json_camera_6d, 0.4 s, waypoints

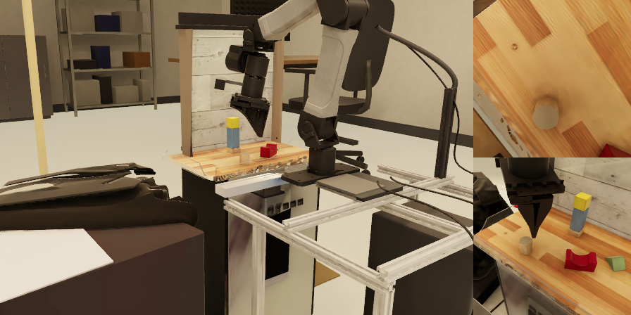R 64 -67 1202, -19 95 24, -1 -24 97, 0. Camera 324, 1 -97 -25
{"arm": {"position": [0.064, -0.067, 1.202], "rotation": [-0.982, -0.178, -0.059, -0.014, -0.243, 0.970], "gripper": 0.000}}

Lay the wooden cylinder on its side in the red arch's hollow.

{"arm": {"position": [0.054, -0.052, 1.204], "rotation": [-0.986, 0.155, -0.065, -0.104, -0.255, 0.961], "gripper": 0.039}}
